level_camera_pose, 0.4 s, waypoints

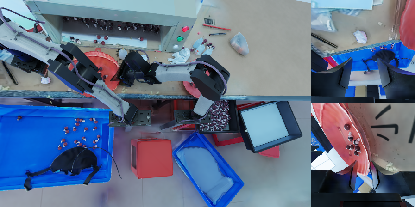R -54 776 303, -67 71 20, 68 70 -21, 36. L -373 705 289, 0 100 9, 97 2 -25, 65. Camera 827, 18 95 24, 98 -19 0
R486694326433571520568570479036 L407676322500600509597502475065

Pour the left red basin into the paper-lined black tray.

R486696326435573521570569479036
